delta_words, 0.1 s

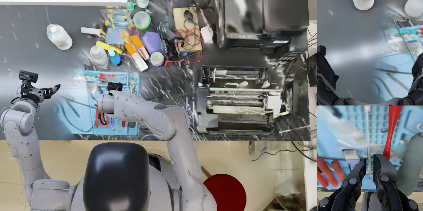R -188 1466 162, -1 100 -1, 100 1 -4, 11. L -495 1311 276, 17 62 76, 98 -1 -20, 121. Camera 1484, 0 99 13, 100 0 0

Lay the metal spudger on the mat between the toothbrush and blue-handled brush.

R right 2 up 34 near 1 tipaway 0 close 1 L right 0
